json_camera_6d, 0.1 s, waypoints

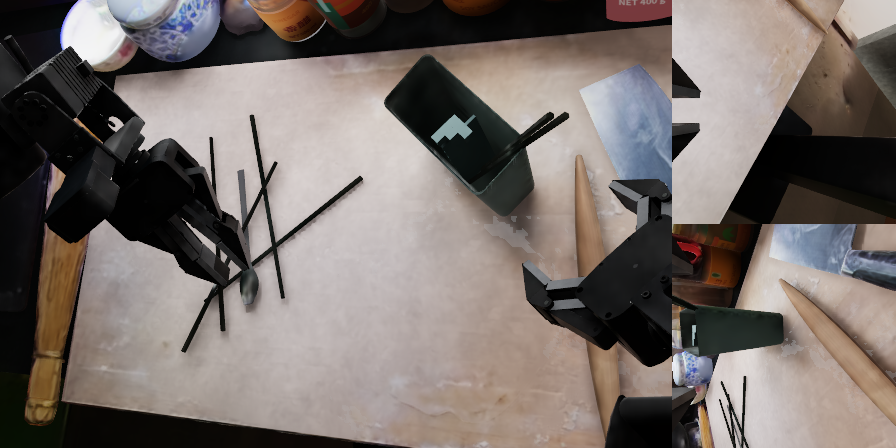R 187 8 548, -21 -36 91, -71 69 11, 81. L -104 35 672, 63 67 39, -78 58 24, 19. Camera 735, -37 -25 -89
{"right": {"position": [0.187, 0.008, 0.548], "rotation": [0.670, 0.623, 0.404, -0.712, 0.693, 0.113], "gripper": 0.081}, "left": {"position": [-0.104, 0.035, 0.672], "rotation": [0.062, 0.458, -0.887, -0.778, 0.579, 0.244], "gripper": 0.019}}

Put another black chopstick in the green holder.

{"right": {"position": [0.186, 0.008, 0.548], "rotation": [0.664, 0.623, 0.412, -0.717, 0.687, 0.116], "gripper": 0.082}, "left": {"position": [-0.135, 0.057, 0.700], "rotation": [0.019, 0.615, -0.788, -0.857, 0.417, 0.304], "gripper": 0.020}}
